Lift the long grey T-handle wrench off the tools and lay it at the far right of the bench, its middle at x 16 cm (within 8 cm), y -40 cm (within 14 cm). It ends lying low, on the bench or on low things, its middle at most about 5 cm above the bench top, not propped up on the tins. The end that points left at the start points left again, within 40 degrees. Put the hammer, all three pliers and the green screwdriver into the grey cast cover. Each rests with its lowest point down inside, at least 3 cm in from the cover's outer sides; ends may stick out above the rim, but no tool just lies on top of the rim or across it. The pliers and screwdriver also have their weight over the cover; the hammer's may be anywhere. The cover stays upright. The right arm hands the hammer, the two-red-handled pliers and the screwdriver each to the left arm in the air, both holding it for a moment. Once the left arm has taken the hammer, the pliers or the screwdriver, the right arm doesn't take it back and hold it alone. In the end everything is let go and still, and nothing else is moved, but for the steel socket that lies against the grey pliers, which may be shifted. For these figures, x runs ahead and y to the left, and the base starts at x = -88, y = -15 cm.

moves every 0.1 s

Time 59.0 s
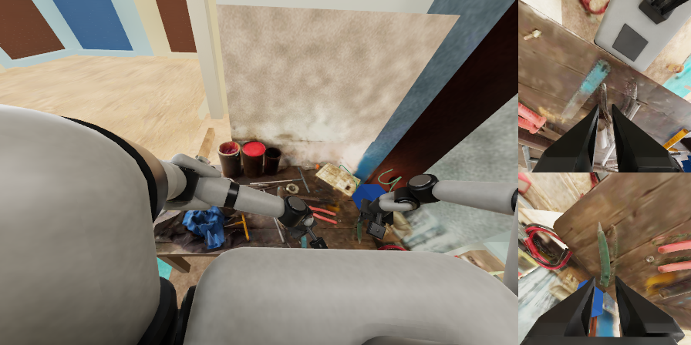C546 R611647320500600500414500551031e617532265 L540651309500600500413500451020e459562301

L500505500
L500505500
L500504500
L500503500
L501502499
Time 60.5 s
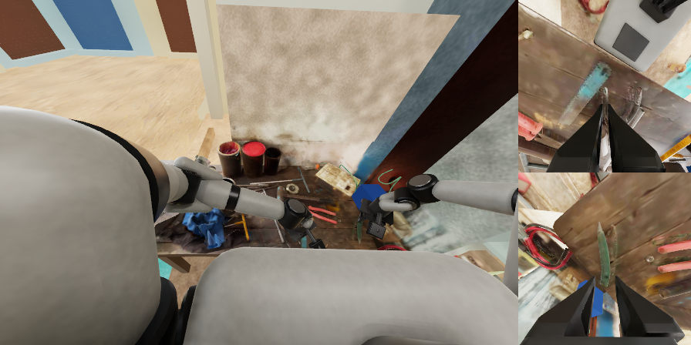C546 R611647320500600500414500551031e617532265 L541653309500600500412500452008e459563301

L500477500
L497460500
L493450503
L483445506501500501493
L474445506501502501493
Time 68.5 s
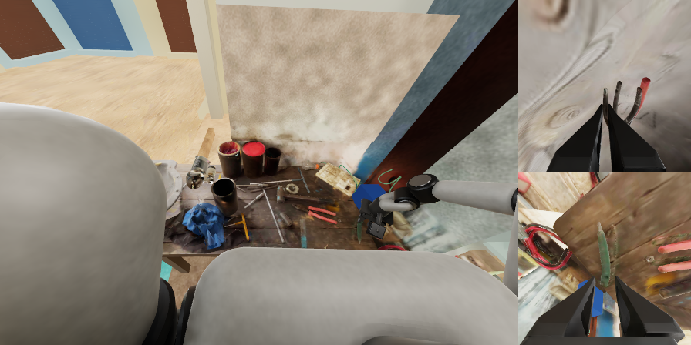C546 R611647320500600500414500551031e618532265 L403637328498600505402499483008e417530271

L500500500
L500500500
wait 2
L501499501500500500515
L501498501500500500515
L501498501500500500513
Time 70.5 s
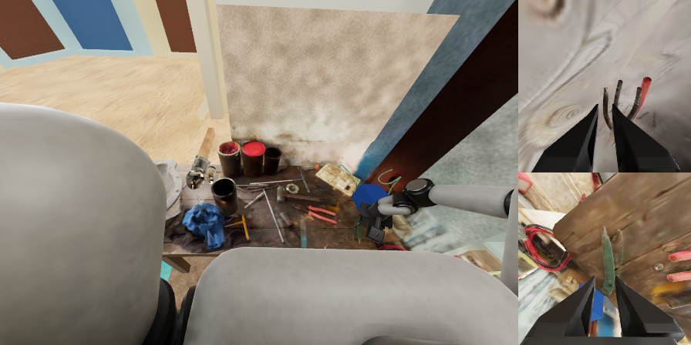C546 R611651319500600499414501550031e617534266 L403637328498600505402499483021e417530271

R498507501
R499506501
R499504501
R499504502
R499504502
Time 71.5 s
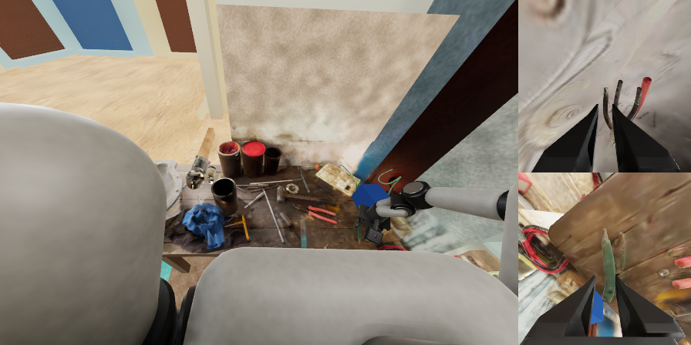C546 R611653318500600498414501550031e617536266 L403637328498600505402499483021e417530271

R499504502
R499504503
R500500500
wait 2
R499501502
R499501502500500500494
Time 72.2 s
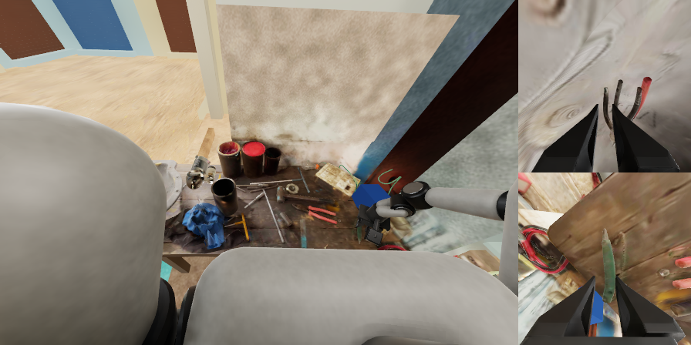C546 R611653318500600499414501550030e617536267 L403637328498600505402499483021e417530271

R499501501500500500494
R499501501500500500489
R500500500500500500489
R500500500500500500489
R500500500500500500491
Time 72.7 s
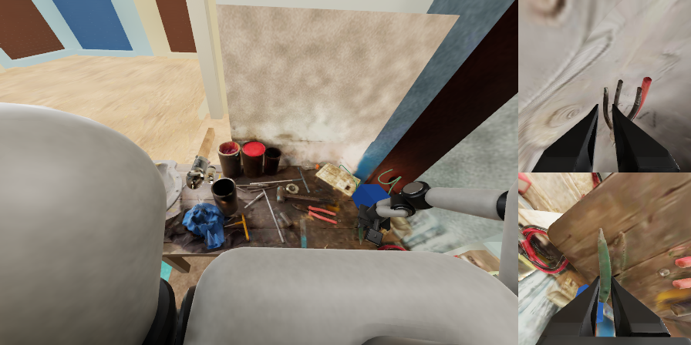C546 R611653318500600499414501550017e617536266 L403637328498600505402499483021e417530270

R500501500500500500494
R500491500500500500494 L500490500
R500481500500500500504 L500479500
R498466501499501501500 L498464501500496499500
R500457499497502502500 L496457500499491499500
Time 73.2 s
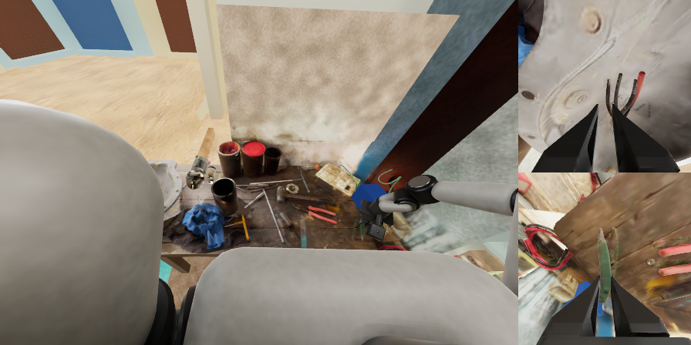C546 R610645319499600499414500551016e618532265 L404628328500600504402501479021e416526268

R493455499494505507500 L496463500498486498500
R487456500492508510500 L498470501497483497500
R480461502491509511500 L500476501496482497505
R479463506491509511500 L501477502497481497505
R476471505492508510500 L504476503497481497505
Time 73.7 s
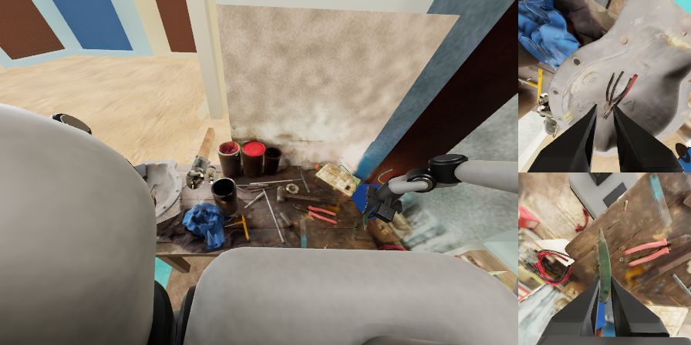C546 R602626319480597485423494563016e617524263 L405614329506600499414505450025e417519266

R475477504493507509500 L505478500496482496500
R471482504493506509500 L507479501497482497500
R470484504493506509500 L510480501497481497500
R470485504493506509500 L510482501497481497500
R470485503493506509500 L514482502497481496500
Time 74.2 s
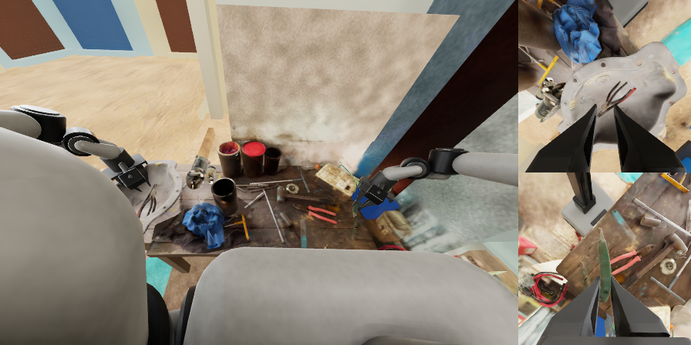C546 R588617321463590478433491573016e616524264 L411605329515599495436506424026e418514262

R469486502492506509500 L516485502497481496505
R470486502492506509500 L517487501496481497505
R468485502493506509500 L518490501496481497500
R467485502493506509500 L519491501497482496500
R467485502492506510500 L519493501497482496500
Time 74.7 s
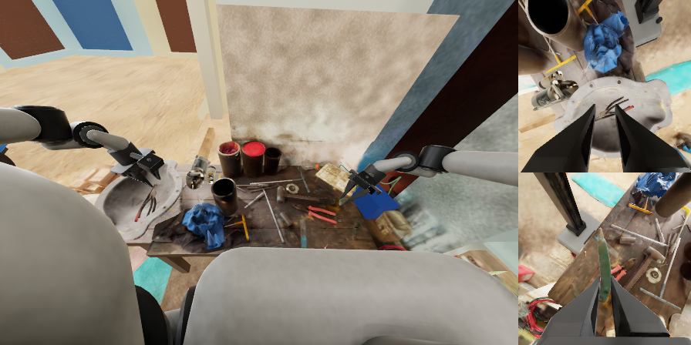C546 R574610323447580473444491583016e616524266 L421600330523597496465504406030e418510256

R467485502492505510500 L519494501496481497500
R467486501493505509500 L521494501496481496505
R467487501493506509500 L522494501496482496505
R467487501492506510500 L521495501496488490505
R466488502492506510500 L522495501497494484500
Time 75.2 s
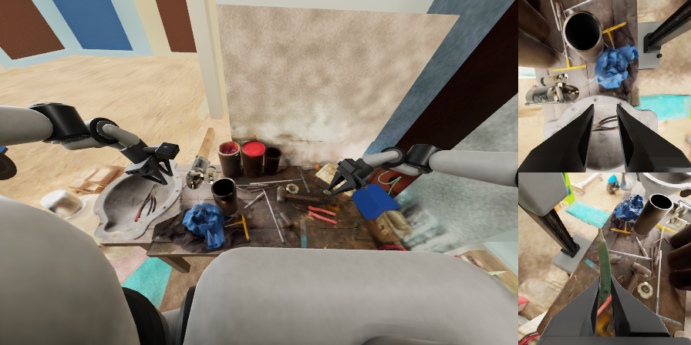C546 R560604325431567472456493590016e615525268 L433597331537593497492500400035e419508253

R466490501492505510500 L521495502497496481500
R465491501493506510500 L520498500496496481500
R465492501492506510500 L521498500496496481500
R465492501492506510500 L522498501497496481500
R464494502492506510500 L522498501497496482500
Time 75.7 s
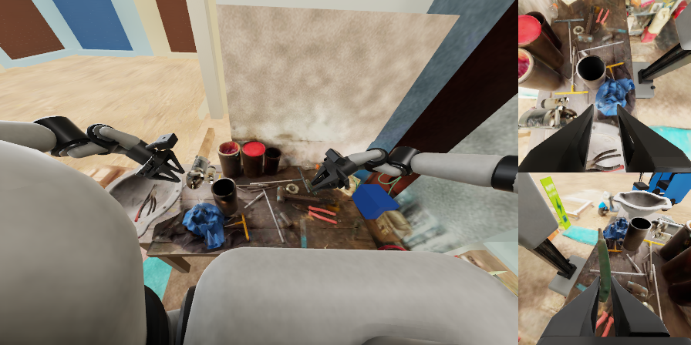C546 R544599327419552472467499594016e614529271 L443594332566575497500496400035e417512256

R464494501492507510500 L522498501496496481500
R464495501492507510500 L523497502496497481500
R464496501492506510500e499518507 L523498502497497481500
R464497501492506510500e498520508 L524498502497497481500
R464496502493507510500 L524498502497496481500
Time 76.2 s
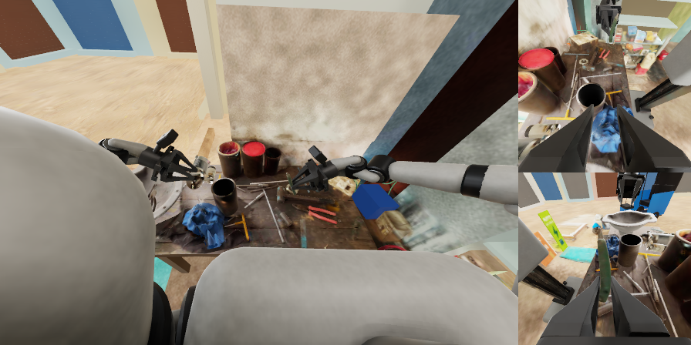C546 R528598329409535477479507597016e613536274 L455592333587549499505489401035e416517260

R465496503493507510500 L524498501497497481500
R464495503492506510500 L523498501497497481500
R464496502492506510500 L526498501496497480500
R464495501492506510500 L527497501496497480500
R464495501492506511500 L526498500497497480500
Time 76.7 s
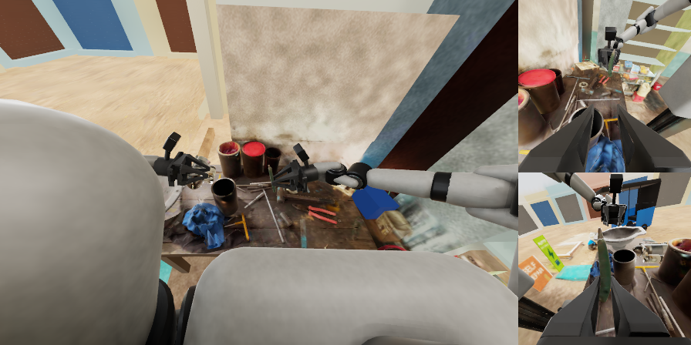C546 R512597331403518486489516598016e610544279 L465590334598518504508481402035e415525263

R464496502492507511500 L525497501498497480500
R467496502493506509500 L523499501497497482500
R472495501494505508500 L520499500497498485500
R477495501495504507500e494519503 L516498500499498488500
R486496500497502504500 L510499500500499493500e498513500
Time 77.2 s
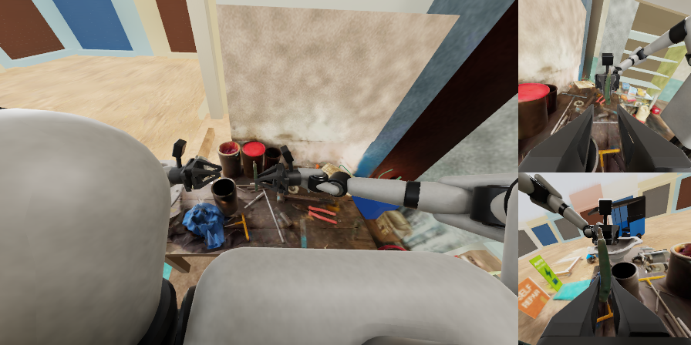C546 R499596332400505494495525597016e607553282 L475588335599492509507475403035e415532266

R488497500 L510499500500500495500e498511500
R489497501500501502500 L510501499499500496500
R487495501 L508503498498499496500
R490496502 L509501500499499496500
R491497502499501502500 L510501500499499496500
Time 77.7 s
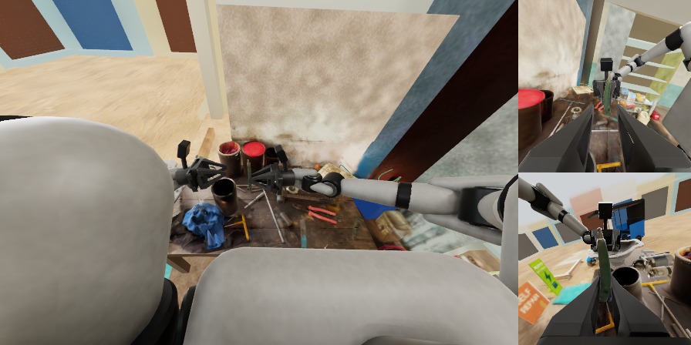C546 R495595332400502494495526597016e605555283 L479587335599486510506475403035e415535266

R491498502 L510501500499499496500
R491498502 L509501500499500496500
R493498503 L508501500499500497500
R497499504 L505501499
R499499503 L502501499
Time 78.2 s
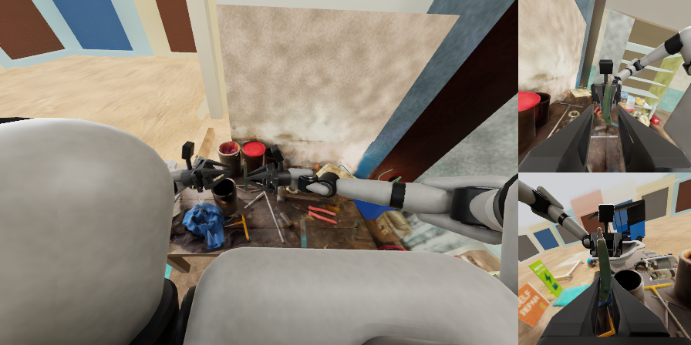C546 R492595332400501494495526596016e603557284 L481587335598482510505473404035e415537267

R499499503 L501501499
R499499502
R499499502 L501501500
R500499502 L501502500
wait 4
L510498500
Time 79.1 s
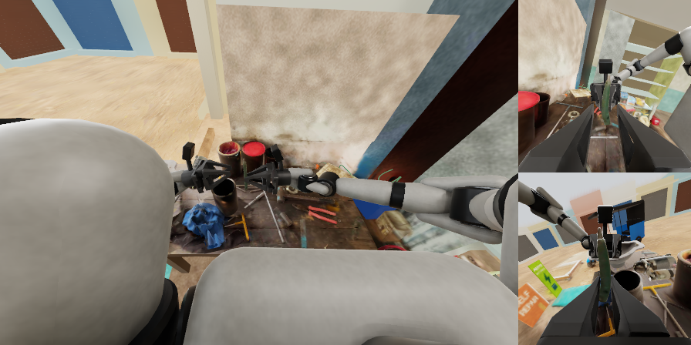C546 R492595333400501495495526596016e603557284 L482588335598482511506473404035e415537268

L517497500
L518497498
L514496501
L512495502
L513496500
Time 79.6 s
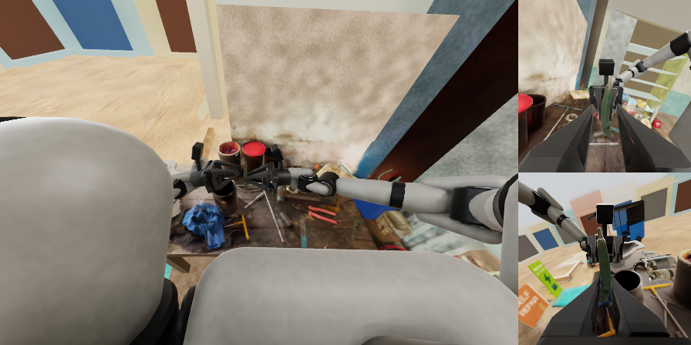C546 R492595333400501495495526596016e603557284 L489587335597481512506472404035e416538269

L511497500
L509498500
L509497500
L509497499501501500500
L509497500
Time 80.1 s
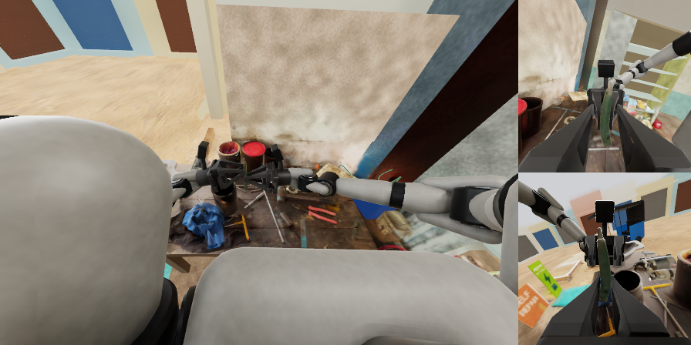C546 R492595333400501495495526596016e603557284 L493586335597481512506472404035e416539270

L506499500501500500494
L503498499501501500494
L501499499501501501489
L501499499500501501489
L500499499500501501489
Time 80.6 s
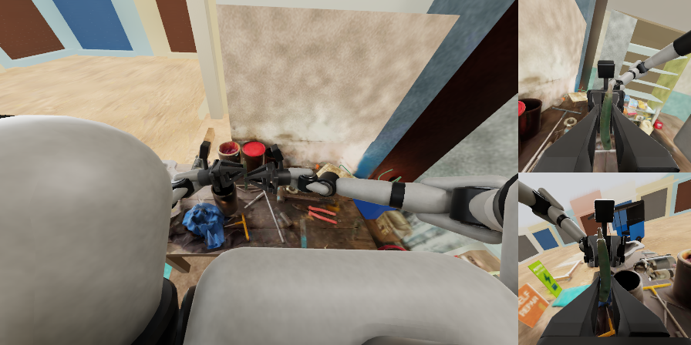C546 R492595333400501495495526596016e603557284 L494586336597481512506473404019e416539270

L500499499501501500490
L500500499501500500491
L500501500500500501492
L500501499500501501495
L500500499500501500495
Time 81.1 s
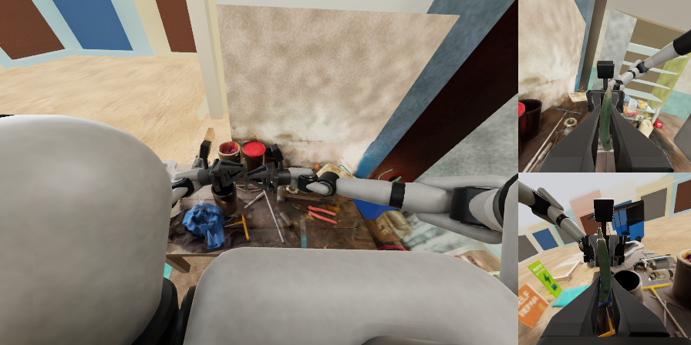C546 R492595333400501495496526596016e603557284 L494586336597481512506473404015e416539270

L500500500500500500504
hold
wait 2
R500501500500500500518
R500501499500500500518
R500501500500500500513
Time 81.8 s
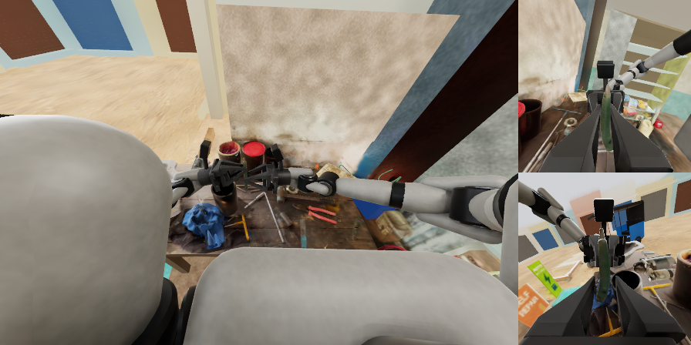C546 R491595333400501495496526596032e603557284 L494586336597481512506473404014e416539270

hold
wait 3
R507500500
R514500501
R522500501 L489502500
R529500503 L478504501499499501500
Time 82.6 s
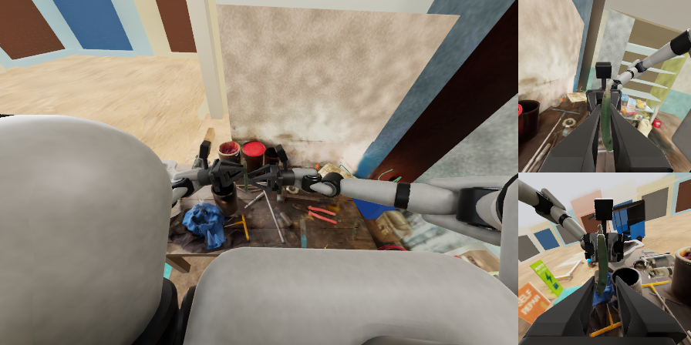C546 R496595333400501494495527596033e605555283 L493586335598480510504474404014e416538269

R530502503500501496500 L468506502496495505500
R529504502500502492500 L461508505493492509500
R528504500500501489507 L460508504490490510500
R527506500500501487507 L461506505490489511500
R528510499500501485507 L460506504490489512500
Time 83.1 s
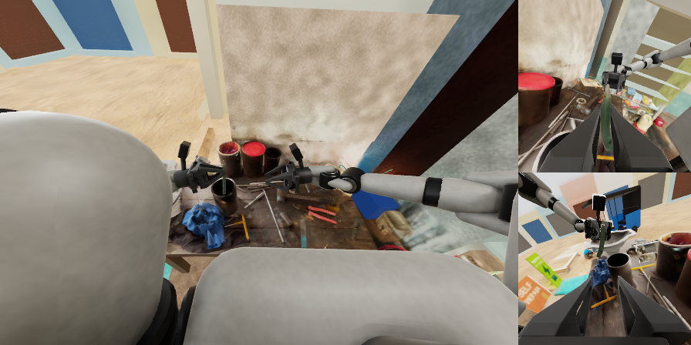C546 R510598335401516497502527596039e611546278 L475590336597499524522462410014e414529262

R527509499501501485500 L462505503490490512500
R527509499501501486506 L462505503490490512500
R527510499500501486505 L462506503490489512500
R527511499500501485506 L462506502490490512500
R527510499501501485500e506486489 L463506501490490512500
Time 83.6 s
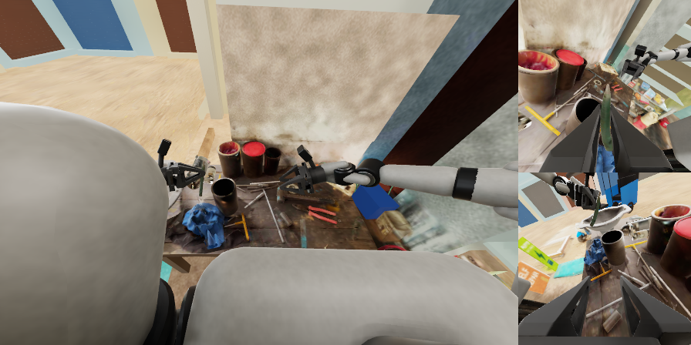C546 R523603334408540498510526596047e613536274 L458594337589524538545454424014e414519254

R526510499501501486506e506487489 L462506503491490513500
R527511500501502486505 L461507502490490513500
R527511500501502485506 L462506502490490512500
R527509500501501486500 L459506503491489512500
R526510499500501486506 L459504504491490513500
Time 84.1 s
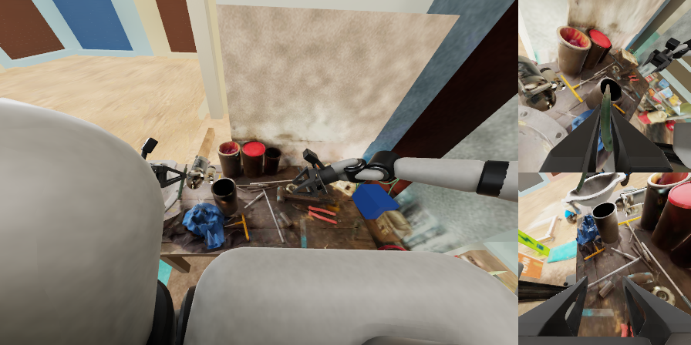C546 R535609334420560500517523596055e615530270 L441598337575549545566452441014e415514249

R527511499500501486505 L460504504491490513500
R528511499501502485506 L461504504491490512500
R527510499501502485500 L460504503491490512500
R526510499501501486500 L460504503490490513500
R526510499501501486500 L462504504491490512500
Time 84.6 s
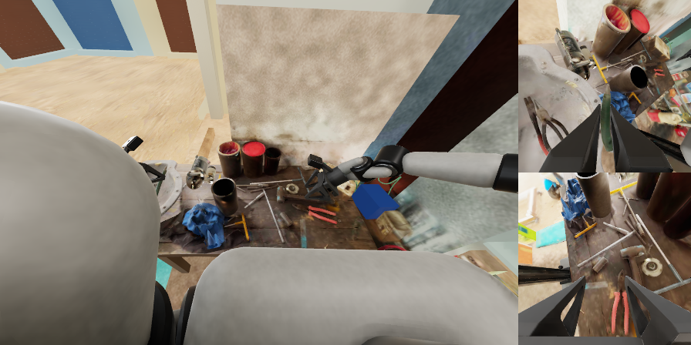C546 R548615334437578502525517595061e614526269 L421601338554571545584460463014e416512249

R526512499500501486500 L464504505491491512500
R526513499500501486500 L465506504490491512500
R524514500501501486500 L465507505491491512500
R524516499501501485500 L466509505491491512500
R521518500500501486500 L468515503490491512500
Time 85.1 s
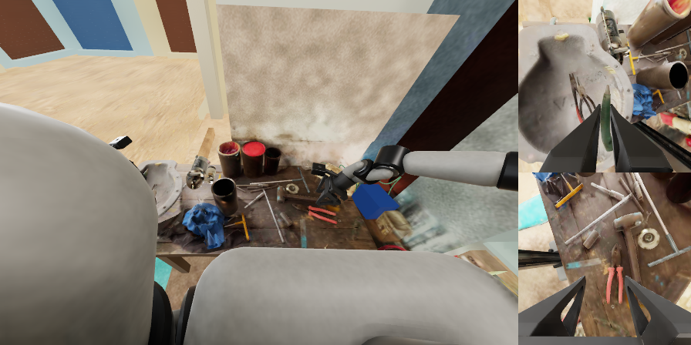C546 R560622333458591503530511595061e614524269 L402605338529588538595475484014e416513254

R519519501500501486500 L471519504490491511500e495516518
R518521501501501486500 L475523504490491511500e495520520
R516522499501501486500e498512509 L475533497488491511500
R515523500500501486500e497515510 L483542493487491510500
R512525498500501487500 L484536501490491511500
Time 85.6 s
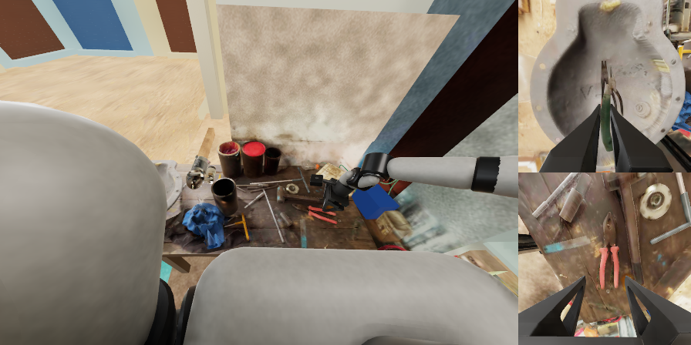C546 R570633332482598503535504594061e612529273 L389617339504597525600496502014e415522264

R506522500501500491500 L492531505494494506500
R507519500500500493500 L497529504497497502500
R507518498499500495500 L497526500497498501500
R504511498500500497500 L497515500
R503509498 L498511503
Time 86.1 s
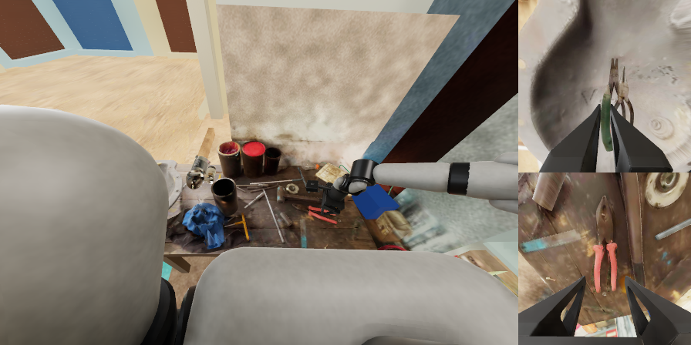C546 R572640333490599504535500594061e610534277 L387628340499598519600500507014e416530271

R504509499 L497511502
R504510499 L497513500
R502508499 L499512501
R501506500 L499509502
R501506500 L499508503
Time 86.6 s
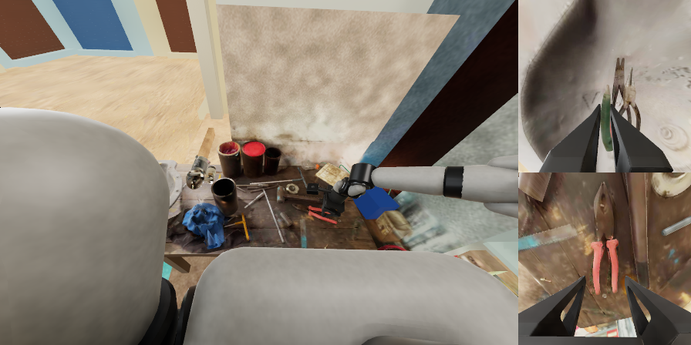C546 R574644333491600503536500593061e610536278 L385632340498598519600501507014e416532272

R501506500 L499509502
R501506500 L499509502
R500503501 L500507501
L501503502
L500501502
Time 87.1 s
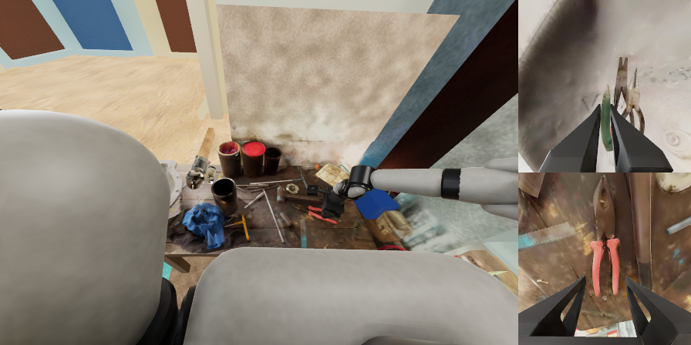C546 R574645332491600503536500593061e610537278 L385634340498598519600501507014e416534273

L500501502
L500501502
L500501502
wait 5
L500502500
L500503500
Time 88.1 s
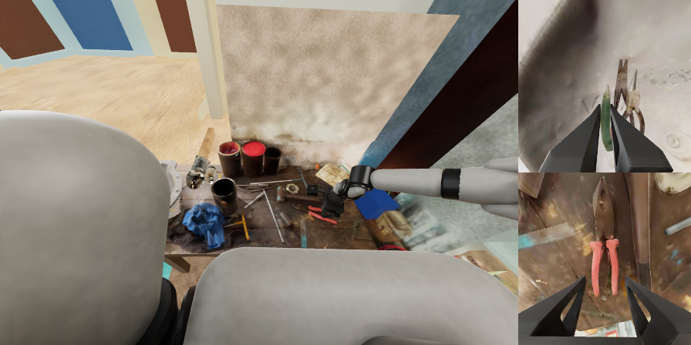C546 R574645333491600504535500594061e610537278 L385635341498598519600501508014e417535273

L501504499
L501504500
L500505500
L500505500
L500504499
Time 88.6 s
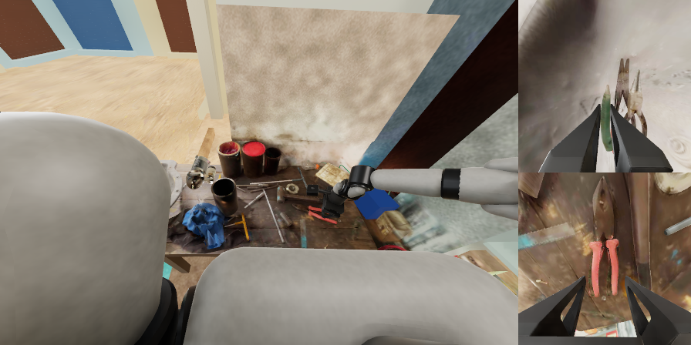C546 R574645333491600504535500594061e610537278 L385637340498598519600501508014e417536274

L500504500
L500504500
L501504500
L502505500
L502506500
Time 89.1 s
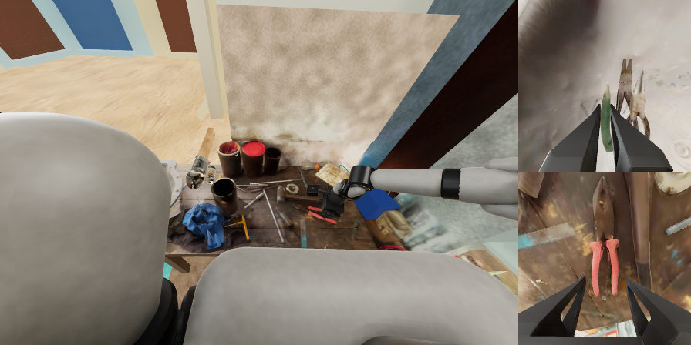C546 R574645333491600504535500594061e610537278 L384638341498598519600501508014e417537274

L503504500500500500515
L500500500500500500515
L500500500500500500511
hold
hold
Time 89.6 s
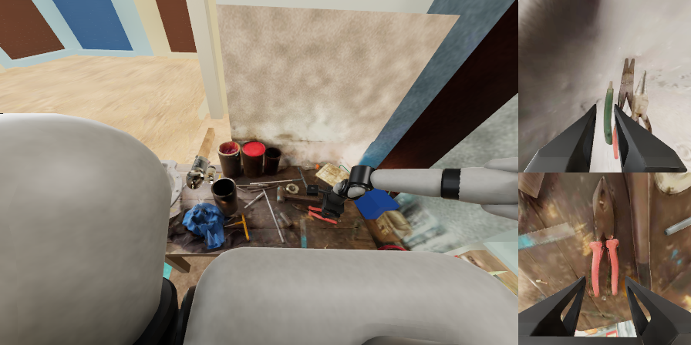C546 R574645333491600504535499594061e610537278 L384639341497598519600501508027e417537274

hold
R499504500
R499507500
R500506500
R500506499
R500507500500499500500
R500506500
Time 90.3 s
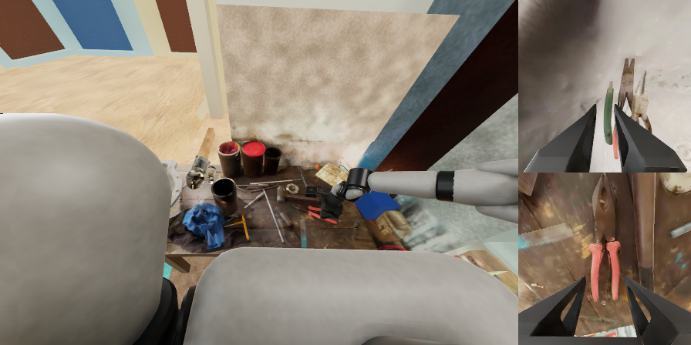C546 R573648333491599504534499594061e610539279 L384639341497598519600501508027e417537274

R500506500
R500507499
R499506499
R499505500
R501505501
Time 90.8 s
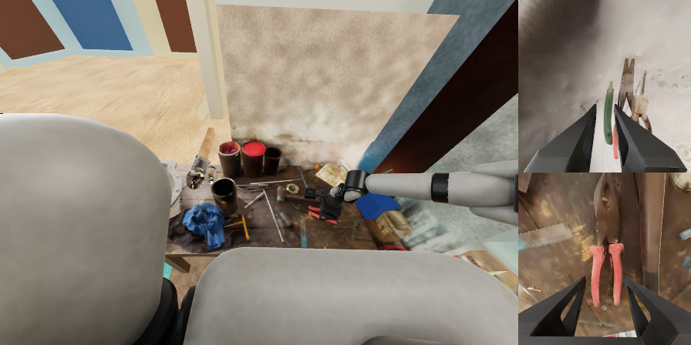C546 R573651332491600503534500594061e609540280 L384639341497598519600501508027e417537274

R501506501
R501506501
R500504501
R501503500
R501502501
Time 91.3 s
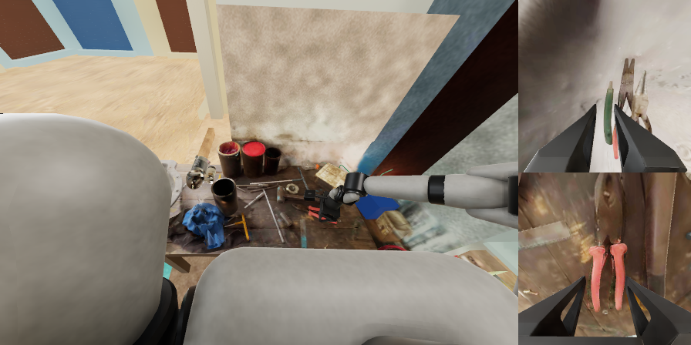C546 R573653332491600503534500594061e609542280 L384639341497598519600501508027e417537274

R501503501
R501503501
R501502501
R500500500
hold
R500499500
R501498500
R501497500
R501498500
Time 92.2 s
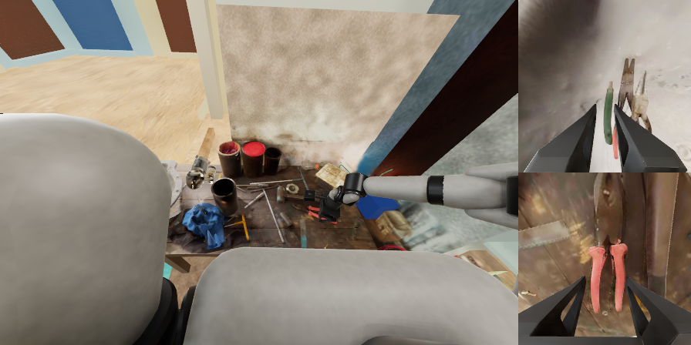C546 R573653332491600503534500594061e609542280 L384639341497598520600501508027e417537274

R500498500500500500460
R501498501500500500460
R501498500500500500460
R501498500500501500460
R499498501500500500460
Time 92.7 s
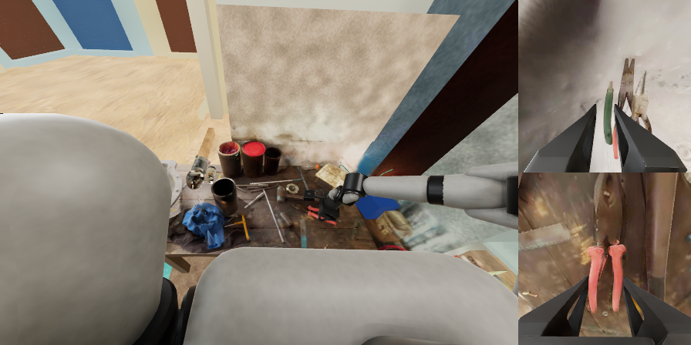C546 R572653332491599504533500594051e609542280 L384639341497598520600501508027e417537274

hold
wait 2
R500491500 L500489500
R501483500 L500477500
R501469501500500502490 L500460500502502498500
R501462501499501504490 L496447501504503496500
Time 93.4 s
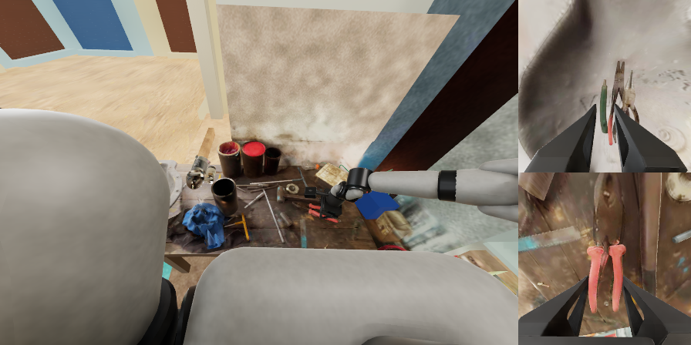C546 R572645331489599503532501595051e610537278 L386630341501598521600497506027e416532271

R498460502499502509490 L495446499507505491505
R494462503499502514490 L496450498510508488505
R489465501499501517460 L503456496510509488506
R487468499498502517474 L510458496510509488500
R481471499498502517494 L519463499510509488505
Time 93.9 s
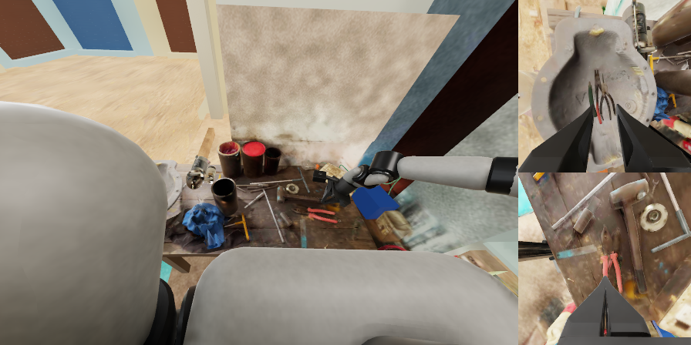C546 R566627332464593501533512594000e614527270 L391607342527590534596475490034e414519261

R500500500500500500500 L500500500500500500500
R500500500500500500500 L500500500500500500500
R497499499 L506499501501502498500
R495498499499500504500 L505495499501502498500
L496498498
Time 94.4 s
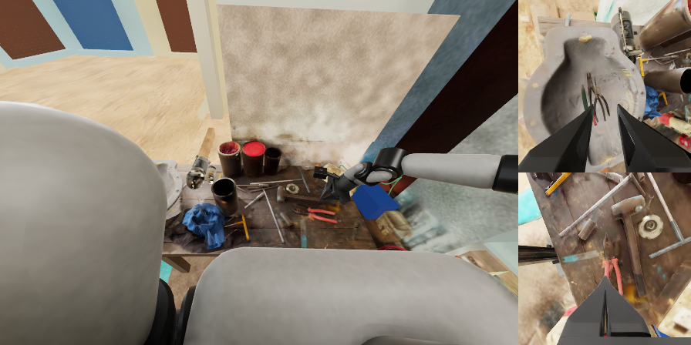C546 R564625332461592501532512594000e614526269 L393606342531588535595472487036e414518259

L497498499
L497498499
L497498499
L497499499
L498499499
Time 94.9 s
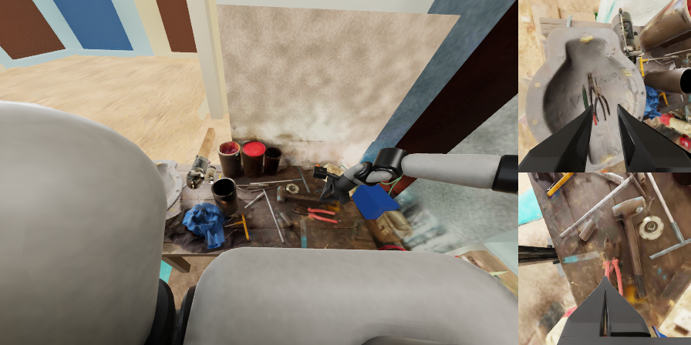C546 R564625332460592501532513594000e614526269 L393605342531588536595472487036e414518259

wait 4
R504507500
R506515499
R510523498500499496523
R510525499501497492523
R507522500502495488540
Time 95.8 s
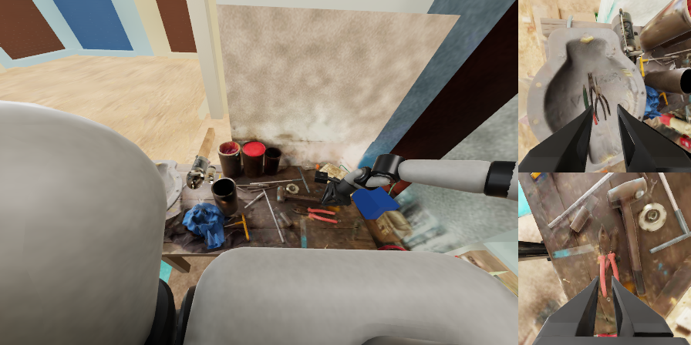C546 R568632333466594502531509595025e614529271 L393605342531588536595472487036e414518259

R505522497502493485540
R505520498502492484538
R505516501503492486520
R503509503503495491506
R503509501501498495500
